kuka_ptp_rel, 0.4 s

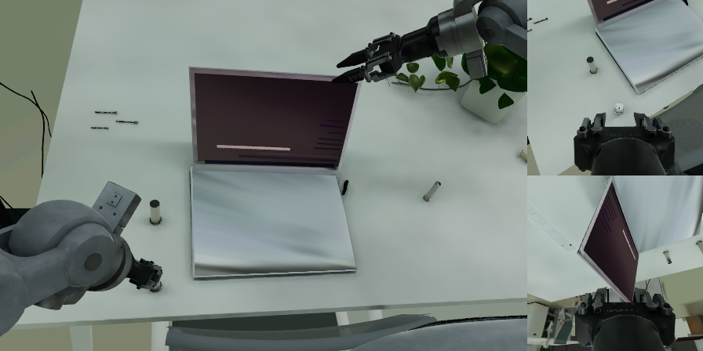R joints 24 47 -68 72 -115 26 47, 641 -102 303, 24 70 -67, -92 38 7, 50. L joints -27 0 95 -132 -92 41 -23, 335 252 133, 35 -21 -91, -50 -87 0, 51. Camera -3 197 847, 58 -18 -79, -10 -98 15

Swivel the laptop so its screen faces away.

R: PTP_REL {A1 6.19, A2 10.17, A3 -6.10, A4 -6.86, A5 -10.30, A6 1.15, A7 7.45}
R: GRIP(50.4)
L: GRIP(51.2)
